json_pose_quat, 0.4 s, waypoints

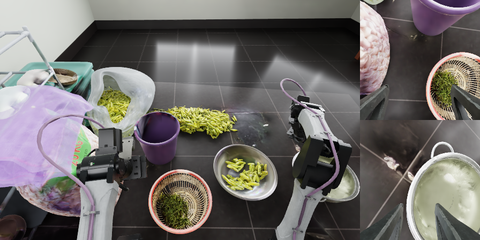R 420 -474 156, 3 -58 -82, -78 -52 34, 38. L 223 244 252, 50 -4 -86, 10 -99 11, 72. Camera -104 69 820, 70 2 -71, 2 -100 -1
{"right": {"position": [0.420, -0.474, 0.156], "rotation": [0.265, 0.861, -0.410, 0.146], "gripper": 0.038}, "left": {"position": [0.223, 0.244, 0.252], "rotation": [0.039, 0.964, 0.061, 0.258], "gripper": 0.072}}

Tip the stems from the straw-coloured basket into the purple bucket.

{"right": {"position": [0.420, -0.474, 0.154], "rotation": [0.264, 0.862, -0.408, 0.142], "gripper": 0.039}, "left": {"position": [0.177, 0.215, 0.153], "rotation": [0.115, 0.931, 0.167, 0.305], "gripper": 0.052}}
